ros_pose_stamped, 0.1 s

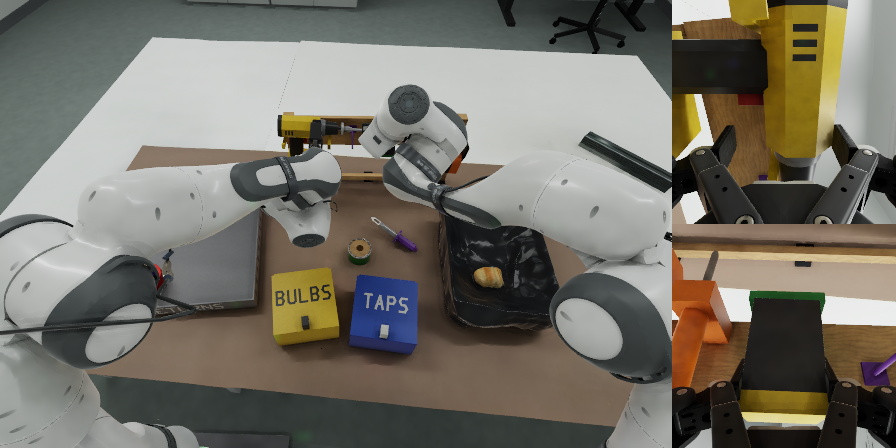R 764 -49 255, 66 4 -75, -9 100 -2, 55. L 738 137 263, 100 9 0, 1 -8 100, 82. Camera 17 7 866, 58 7 -81, 10 -100 -1
right_pose: {position: {x: 0.7640, y: -0.0495, z: 0.2545}, orientation: {x: -0.045, y: 0.934, z: 0.006, w: 0.354}}
right_gripper: {position: 0.0554}
left_pose: {position: {x: 0.7385, y: 0.1369, z: 0.2631}, orientation: {x: 0.500, y: 0.501, z: 0.540, w: 0.455}}
left_gripper: {position: 0.0823}

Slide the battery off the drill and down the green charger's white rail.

right_pose: {position: {x: 0.7641, y: -0.0495, z: 0.2549}, orientation: {x: -0.046, y: 0.934, z: 0.006, w: 0.354}}
right_gripper: {position: 0.0782}
left_pose: {position: {x: 0.7227, y: 0.1361, z: 0.2716}, orientation: {x: 0.494, y: 0.499, z: 0.547, w: 0.456}}
left_gripper: {position: 0.0818}
